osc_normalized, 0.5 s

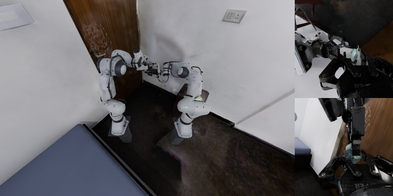R 645 92 237, -9 97 22, 94 1 34, 52. L 643 89 241, 33 -21 -92, 6 98 -21, 52. Camera -458 3 1034, 62 4 -79, 4 -100 -2

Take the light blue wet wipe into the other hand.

[0.001, -0.002, 0.000, 0.000, 0.000, 0.000, 0.72, 0.006, 0.001, -0.009, 0.001, 0.005, 0.000, 0.99]
